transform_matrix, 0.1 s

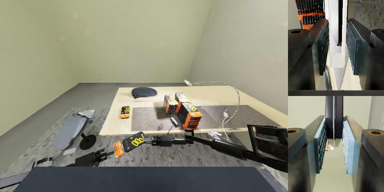R 416 -12 44, 1 100 0, 0 0 -100, 14. L 344 212 66, 47 -86 -19, -8 17 -98, 16. Base. Camera 103 0 705, 81 0 -58, 0 -100 0
right matrix: 1.000 -0.001 0.013 0.416 -0.013 -0.002 1.000 -0.012 -0.001 -1.000 -0.002 0.044; gripper: 0.014
left matrix: -0.879 -0.080 0.470 0.344 -0.477 0.174 -0.862 0.212 -0.013 -0.982 -0.191 0.066; gripper: 0.016
base: 0.000 0.000 0.000

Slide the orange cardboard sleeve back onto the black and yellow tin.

right matrix: 1.000 -0.001 0.014 0.416 -0.014 -0.003 1.000 -0.012 -0.001 -1.000 -0.003 0.044; gripper: 0.000
left matrix: -0.883 -0.088 0.461 0.344 -0.470 0.181 -0.864 0.211 -0.008 -0.979 -0.201 0.064; gripper: 0.014
